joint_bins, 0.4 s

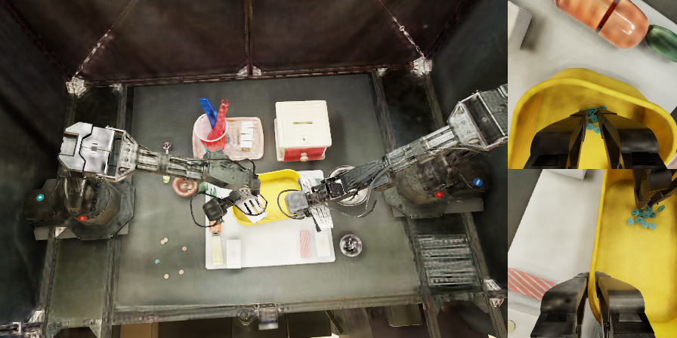R joints 10 -1 46 7 10 -11, -76 -92 51, -12 54 -83, 97 26 2, 5. L joints -5 23 6 0 62 147, -30 34 33, 1 3 -100, 89 46 2, 9. Camera -289 27 976, 36 -2 -93, -6 -100 -1

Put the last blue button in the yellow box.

128 128 128 128 128 128 0 128 128 129 128 126 128 108
